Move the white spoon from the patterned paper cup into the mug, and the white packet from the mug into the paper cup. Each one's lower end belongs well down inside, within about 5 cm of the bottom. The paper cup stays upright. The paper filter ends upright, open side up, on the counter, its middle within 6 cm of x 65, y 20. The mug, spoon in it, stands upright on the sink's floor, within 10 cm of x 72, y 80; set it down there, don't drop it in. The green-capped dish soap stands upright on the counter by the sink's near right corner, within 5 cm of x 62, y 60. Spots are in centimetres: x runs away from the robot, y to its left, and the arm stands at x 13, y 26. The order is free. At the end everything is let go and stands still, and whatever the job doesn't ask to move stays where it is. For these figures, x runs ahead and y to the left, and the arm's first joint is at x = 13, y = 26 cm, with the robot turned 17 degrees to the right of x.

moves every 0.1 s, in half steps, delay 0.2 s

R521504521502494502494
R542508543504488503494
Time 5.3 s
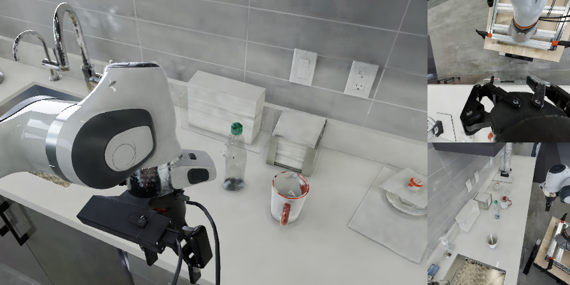C542 R483638321511594469416525548088e410561244

R561512563507484505500
R574512573505480505495
R583510578505480505495
R585510577503478506495
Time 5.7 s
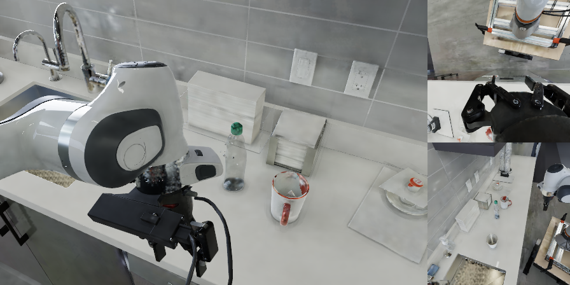C542 R488640327511596473413523544081e414558248

R585510579505478505494
R585508579504478503494
R585508579504478503495
R587508577504478503494
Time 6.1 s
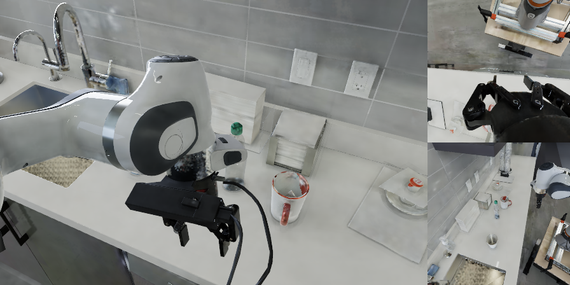C542 R498643338511597477409519536071e422553257

R587508579504478503494
R587508577504478501494
R587508579504476501493
R587510579504476501495
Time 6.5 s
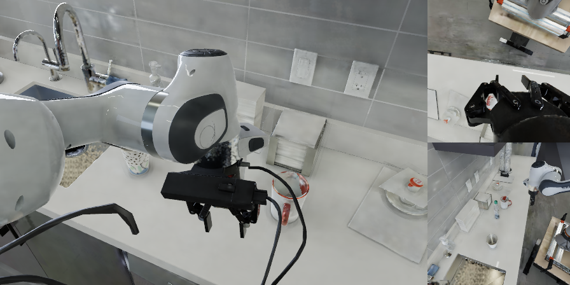C542 R509644348511598481405516528064e431550267

R587510579504476501500
R589510579506478501495
R589508581506478501494
R587508581506478501495
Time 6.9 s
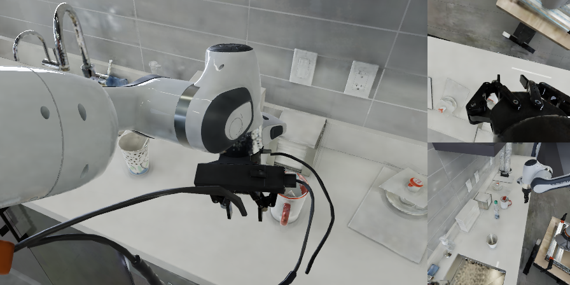C542 R519647359512598485403514518058e440550276

R585508581506476501494
R586510583506476501494
R584510584508478501500
R584512584508478501494
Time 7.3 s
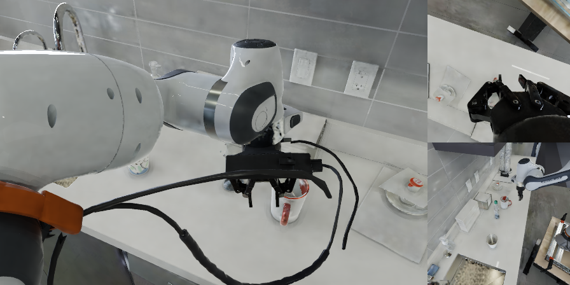C542 R530648369513598489401514508048e448551285

R584512586508478503494
R584510584508478503500
R584510586508478503495
R584510586510478501495
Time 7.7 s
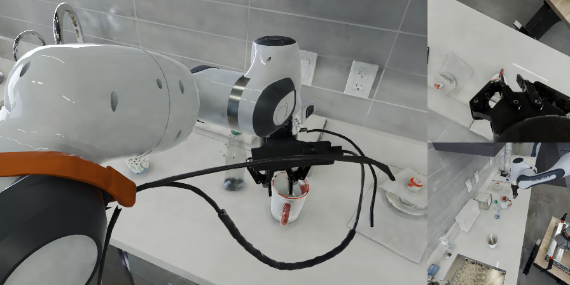C542 R539650378514599492401514499041e455554293

R580508582510478501500
R563506566508484501500
R556504557508486501494
R549500552506488501494
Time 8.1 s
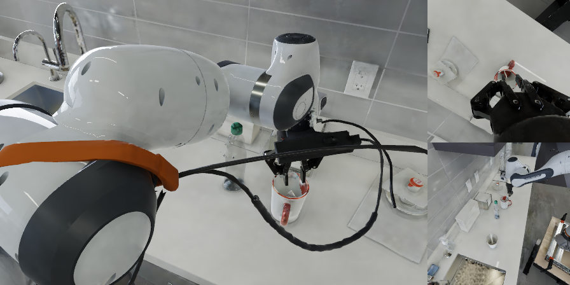C542 R550653389514599497402514489036e464559302

R545498549506488501495
R540498543506488501500
R533498536506490501500
R528498531506492501500
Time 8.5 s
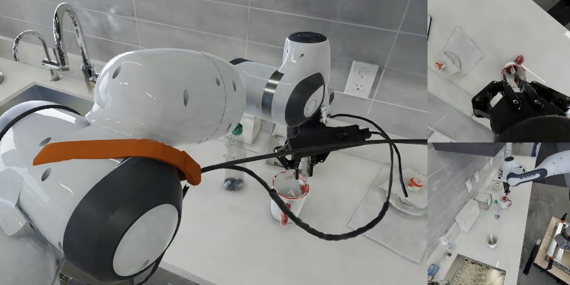C542 R555654395515599499402514484030e468562306

R524496529506492501500
R522496527506492501500
R522496527506492501500
R520496526506494501500
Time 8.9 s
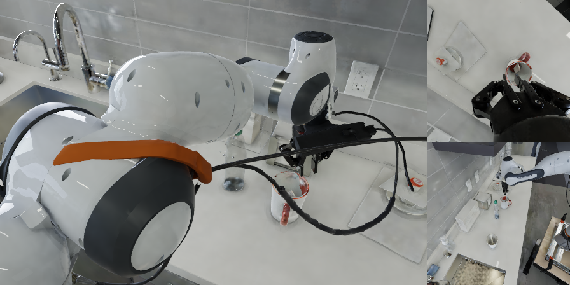C542 R558654397515599500403515481030e470565309

R517496522504496501500
R512494517504496501500
R508494513504496503500
R505494509
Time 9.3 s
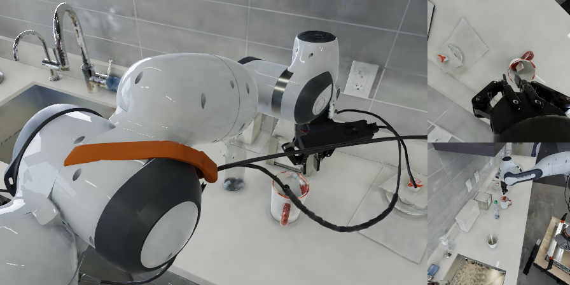C542 R560655399515599501403515480030e472566310

R505492509
R505492507
R503494506
R503496504
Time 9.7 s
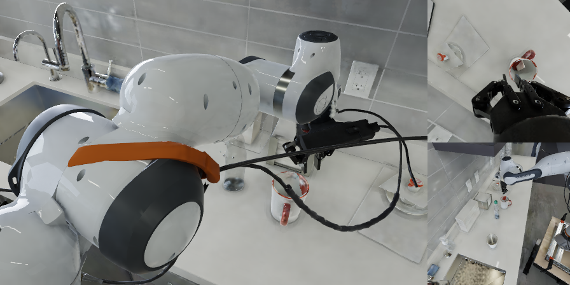C542 R560654400515599502403515480030e472566310

hold
hold
hold
R498500498
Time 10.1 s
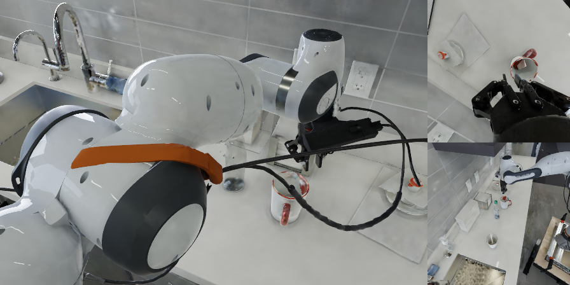C542 R561654401514599503403514479030e473567310

hold
hold
R497508492
R494516487
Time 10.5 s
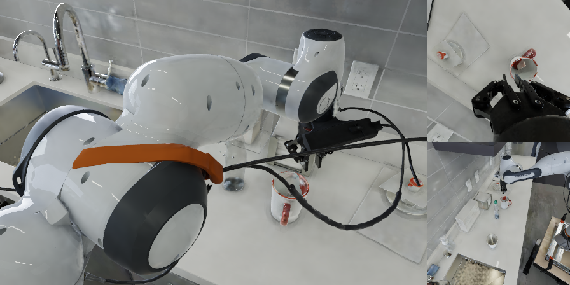C542 R561654401514599503403514479030e473567310

R494538487
R494554489
R497560494
R500558498
R502544500
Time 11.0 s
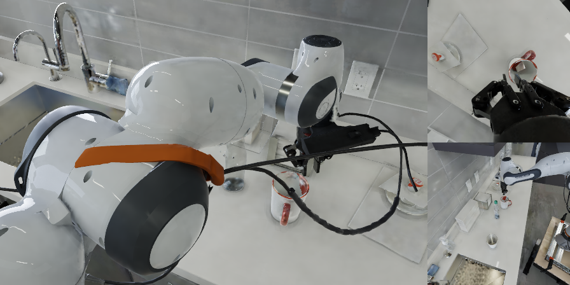C542 R560659399512599501403512479030e474567311

R502534500503500496500
R502526500503500494500
R502524498503500494500
R502524498503502494500
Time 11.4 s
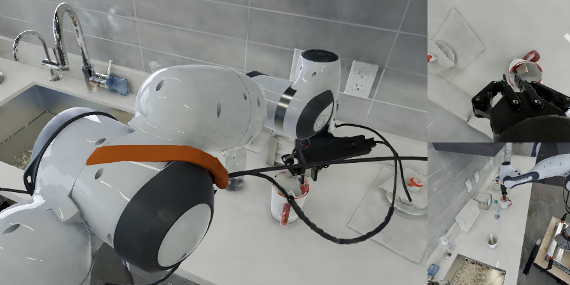C542 R560665399512599501403512478030e475569312

R502522498503502494500
R502520498503502494500
R504520497503502494500
R504514497503502494470
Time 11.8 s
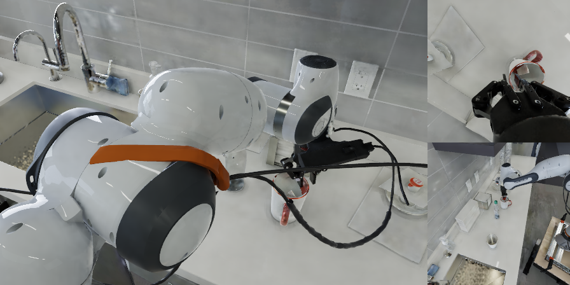C542 R560668399512599502403512478030e475569312

R504510497503502494470
R504506497501502496472
R504504497501502496482
R504504497501502496488
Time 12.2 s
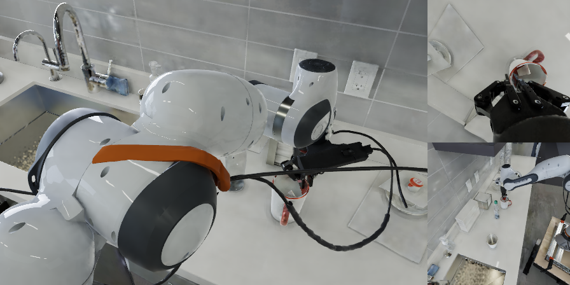C542 R560669399512599502403512478012e475569312

R504504497501502496489
R504504497501502496489
R504504497
R503504496
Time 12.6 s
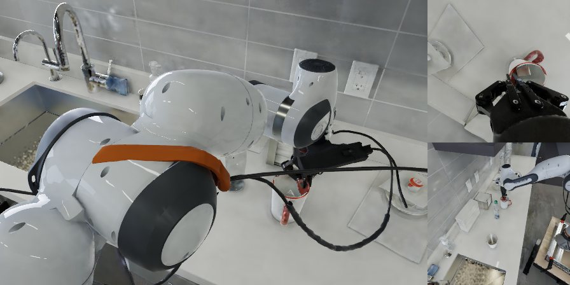C542 R560669400512599502403512478011e475569312

R501504496
R501504496
R501504496
R501504496
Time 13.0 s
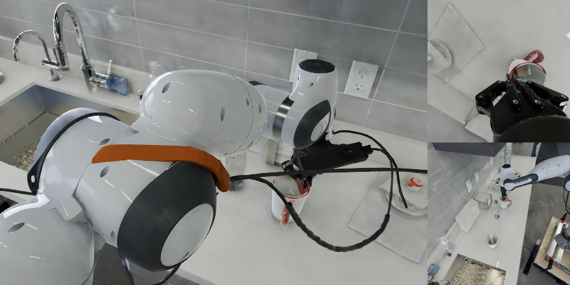C542 R560669400512599503403513478011e475569312

R501504496
R501504496
R501504496
R501504496
R501504496
R501504496
R499502494496502513490
R497498494494502529490
R495498495494502529522
R498498500495498523523
R499500506496496515523
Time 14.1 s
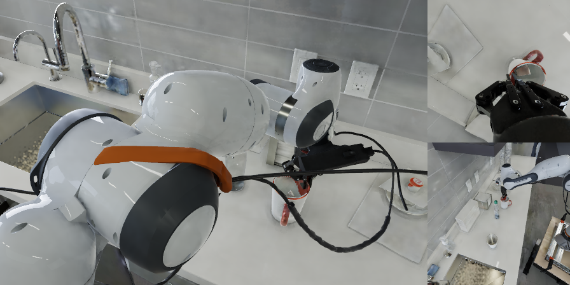C542 R560669398506600501402506481011e476570312

R493498511497496510514
R489494511499496508505
R489492510499496508500
R493492507499496506500
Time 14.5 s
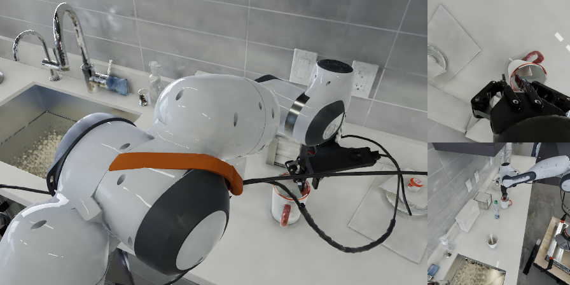C542 R560670398503600500402503481033e479572313

R498494502
hold
hold
hold
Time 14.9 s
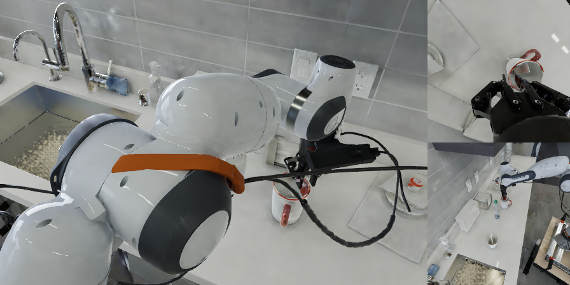C542 R559669399500600500402500479033e479573314

hold
R498460500
R498418500
R469424494
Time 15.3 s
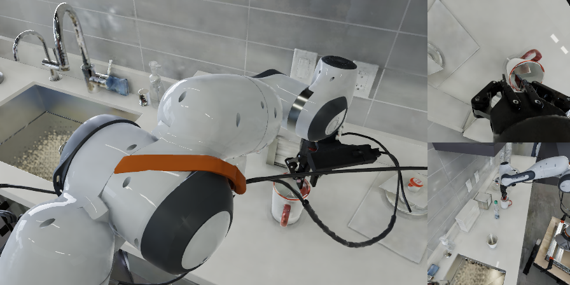C542 R560669399500600499402499479033e479573314

R439446484
R418474477
R430514473
R452538474
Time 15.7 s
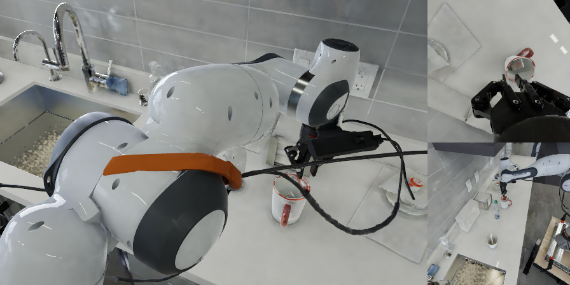C542 R556660400499600500403499477033e477571313

R473538481501506496500
R488542485501506496500
R492536489503506494500
R495532493503506494500
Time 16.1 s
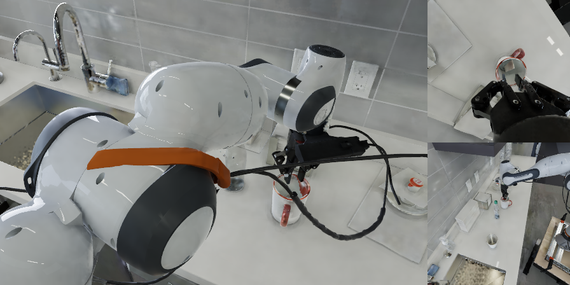C542 R550665398497600498403497476033e475569311

R497528494503506494500
R497526494501506494500
R499524496501506494500
R500524498503506494500
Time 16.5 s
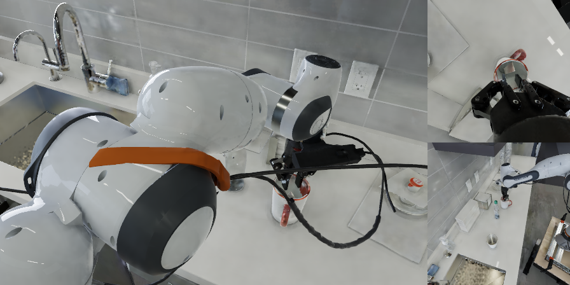C542 R550669397498600499403497476033e475569311

R502524498503506494500
R502522498501506494500
R502516498501506496500
R502510498501506494500
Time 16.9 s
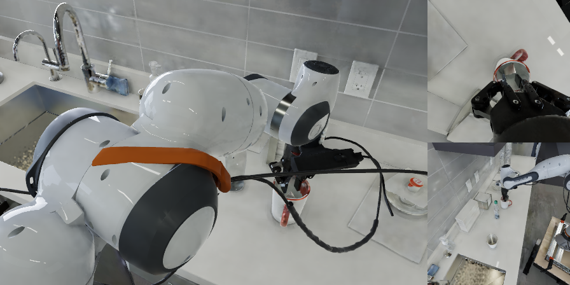C542 R549672397498600499403497476033e475569311

R502506500503506494500
R504504499503506494500
R502504498503506494500
R499504496501506496500
